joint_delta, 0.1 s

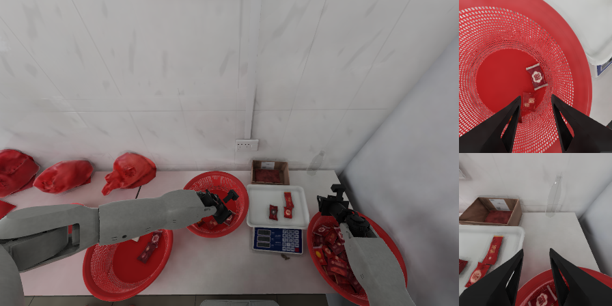R joints 17 -18 -6 102 -17 -31 2, 528 -367 182, 82 0 -57, 0 -100 0, 45. L joints 53 44 -98 -96 69 42 -13, 485 91 118, 21 -25 -94, -79 -62 -1, 52. Torso joints -113. Base. Camera 159 61 912, 66 0 -75, 0 -100 0

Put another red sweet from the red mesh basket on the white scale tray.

R500500500500500500500501 L520498453529447511575499 B500500500
